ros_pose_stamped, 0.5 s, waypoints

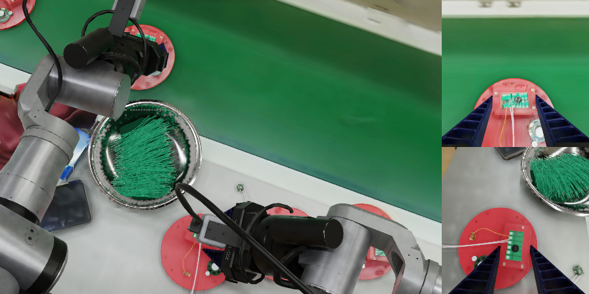R 264 1 22, 14 65 -75, 98 -21 0, 46. L 619 127 12, 63 -21 -75, -31 -95 0, 64. Camera 170 -17 1005, 24 0 -97, 1 -100 0
right_pose: {position: {x: 0.2644, y: 0.0012, z: 0.0217}, orientation: {x: -0.728, y: -0.586, z: -0.276, w: 0.223}}
right_gripper: {position: 0.0460}
left_pose: {position: {x: 0.6186, y: 0.1273, z: 0.0116}, orientation: {x: 0.923, y: -0.148, z: 0.352, w: 0.057}}
left_gripper: {position: 0.0637}

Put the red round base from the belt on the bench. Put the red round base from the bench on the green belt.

right_pose: {position: {x: 0.2641, y: 0.0031, z: 0.0207}, orientation: {x: -0.727, y: -0.586, z: -0.277, w: 0.224}}
right_gripper: {position: 0.0005}
left_pose: {position: {x: 0.6177, y: 0.1274, z: 0.0086}, orientation: {x: 0.922, y: -0.148, z: 0.352, w: 0.057}}
left_gripper: {position: 0.0221}
